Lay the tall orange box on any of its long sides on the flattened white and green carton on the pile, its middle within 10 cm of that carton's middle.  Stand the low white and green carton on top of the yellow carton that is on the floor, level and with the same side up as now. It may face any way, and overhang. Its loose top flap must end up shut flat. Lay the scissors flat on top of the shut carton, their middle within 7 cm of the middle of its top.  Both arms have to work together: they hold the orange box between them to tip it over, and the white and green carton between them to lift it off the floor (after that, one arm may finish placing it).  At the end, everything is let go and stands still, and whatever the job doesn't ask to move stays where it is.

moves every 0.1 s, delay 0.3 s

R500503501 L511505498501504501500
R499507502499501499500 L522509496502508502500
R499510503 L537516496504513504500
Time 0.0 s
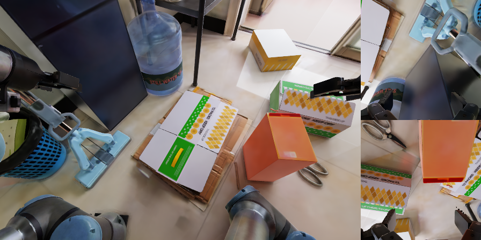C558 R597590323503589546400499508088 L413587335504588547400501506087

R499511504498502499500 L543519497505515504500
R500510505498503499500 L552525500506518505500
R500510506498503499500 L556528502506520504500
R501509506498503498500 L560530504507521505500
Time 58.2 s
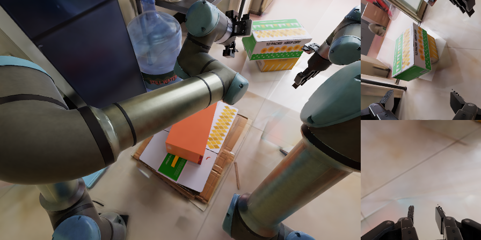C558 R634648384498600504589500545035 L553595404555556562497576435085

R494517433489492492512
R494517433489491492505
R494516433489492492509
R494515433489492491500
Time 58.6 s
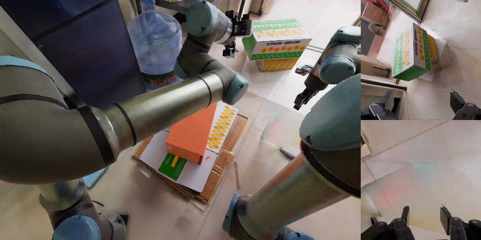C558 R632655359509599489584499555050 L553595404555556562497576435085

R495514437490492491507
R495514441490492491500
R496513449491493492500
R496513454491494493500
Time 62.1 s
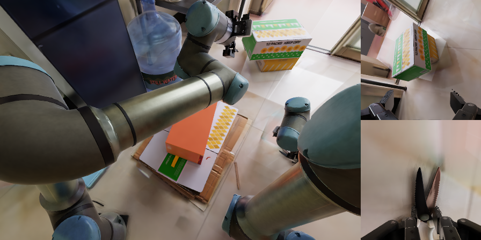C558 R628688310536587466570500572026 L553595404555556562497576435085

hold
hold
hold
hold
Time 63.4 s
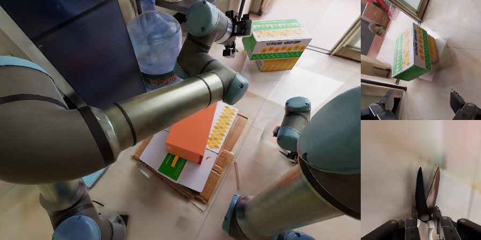C558 R628686309535587465570501572026 L553595404555556562497576435085

R501474501
R501489501
hold
hold
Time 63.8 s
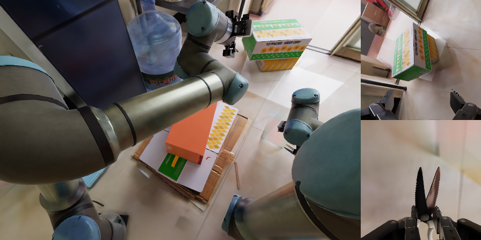C558 R628675309535587465570500572026 L553595404555556562497576435085

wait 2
R501491509499497500490
R501482516499494499490
R501477531498489499490
R502477540497485498490
R503477554496482498490
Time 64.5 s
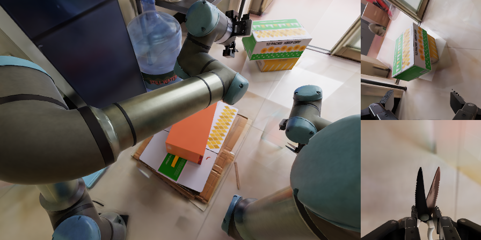C558 R628672311536587466568501573026 L553595404555556562497576435085

R504476559496481498490
R504475563496481499490
R504474563496481499490
R504474563496481499490
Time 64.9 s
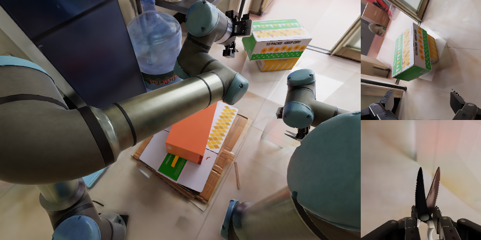C558 R629664327544585470553502585026 L553595404555556562497576435085

R505474563496481499490
R505472563496481500490
R505472562496481500490
R505471562497481501490
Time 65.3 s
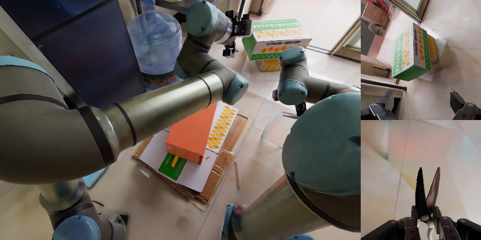C558 R631654350552583478531506595026 L553595404555556562497576435085

R505472561497480501490
R505471561497480501490
R504471561497480501490
R504471562498480502490
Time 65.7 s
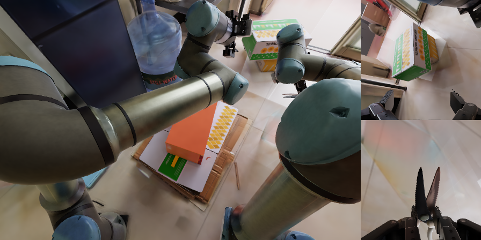C558 R633643373556582488507510599026 L553595404555556562497576435085

R504471562498480503490
R504473561499479503490
R503474562499479503490
R502476562500478503490
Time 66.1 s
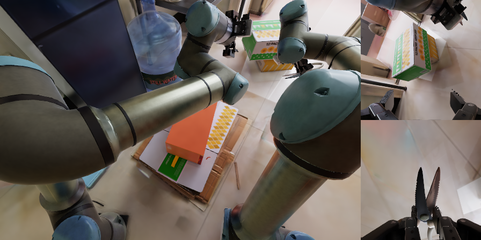C558 R634632396556583500481513597026 L553595404555556562497576435085

R502477562500478503490
R501482562500477504490
R501484562501477504490
R499491562502477504490
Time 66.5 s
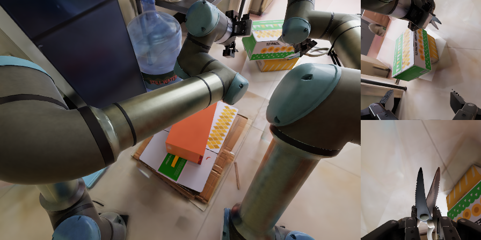C558 R635623419551585514455512589026 L553595404555556562497576435085

R499495561502477504490
R498502557502479504490
R498507553503480504490
R497514544503483503490
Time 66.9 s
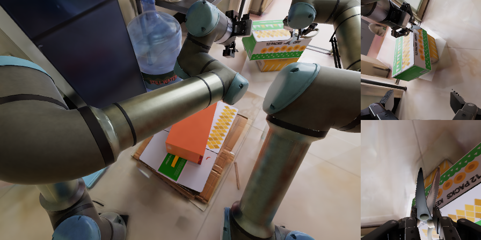C558 R635617442540587529431508572026 L553595404555556562497576435085

R498516538503484503490
R499517528501489502490
R501516522501493501490
R501516513
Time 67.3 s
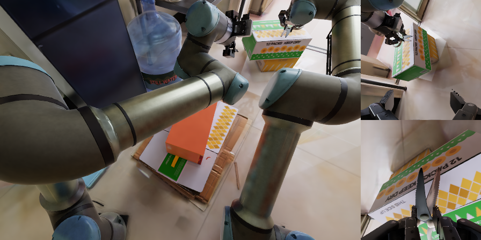C558 R635620461527587541415502552026 L553595404555556562497576435085

R501515508
R500511505
R500509504
R499505503
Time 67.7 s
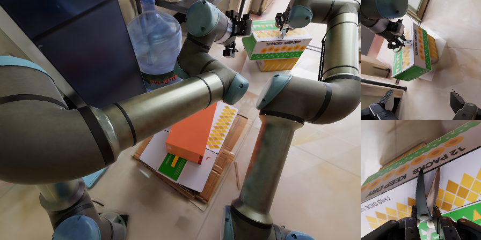C558 R635626468523587544411500545026 L553595404555556562497576435085

R499503501
R499502500
hold
R499498500
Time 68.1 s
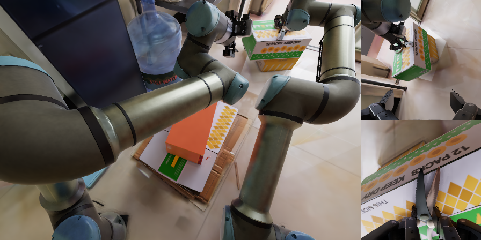C558 R635628470523587544411500545026 L553595404555556562497576435085

R500498500
R500498500
hold
hold
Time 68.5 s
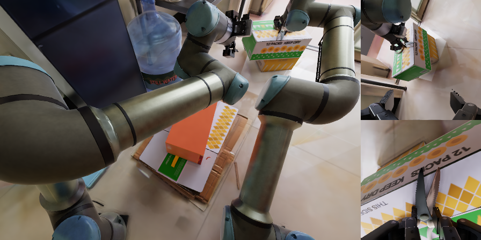C558 R635629470522587544411500545026 L553595404555556562497576435085

hold
R500500500500500500532
R500500500500500500532
R500500500500500500532
R500500500500500500522
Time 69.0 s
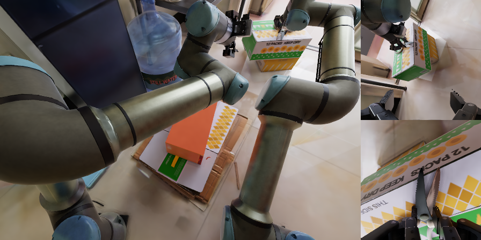C558 R635628470523587544411500545026 L553595404555556562497576435085

R500500500500500500511
hold
hold
hold
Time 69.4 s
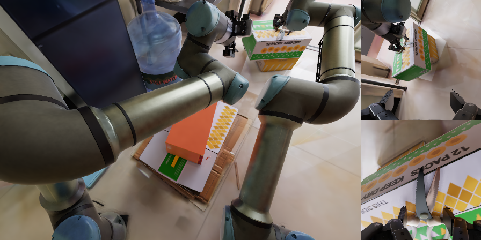C558 R635628470523587544411500545058 L553595404555556562497576435085

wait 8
R498493496500500500505
R497485492500500500505
R495476485500500500510
R494473482500500500506
R492470474500500500511
R491467469500500500506
